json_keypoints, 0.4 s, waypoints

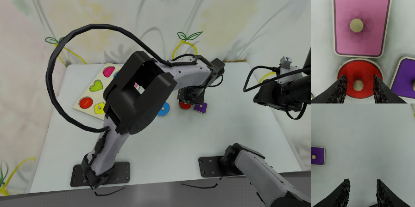R 179 -318 183, 34 -14 -93, -38 -93 0, 33. L 274 -120 23, 16 -3 -99, -26 -97 -1, 34. Camera -29 58 578, 47 -6 -88, -6 -100 4
{"right": {"points": [138.2, -301.9, 294.5, 189.2, -293.5, 183.0, 169.2, -342.8, 182.8]}, "left": {"points": [254.7, -115.9, 141.6, 267.4, -145.6, 22.9, 281.1, -93.9, 23.5]}}

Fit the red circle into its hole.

{"right": {"points": [138.3, -301.9, 294.7, 189.5, -292.8, 183.1, 169.1, -343.1, 182.9]}, "left": {"points": [253.1, -113.6, 136.3, 265.0, -142.1, 17.3, 278.8, -90.2, 18.3]}}
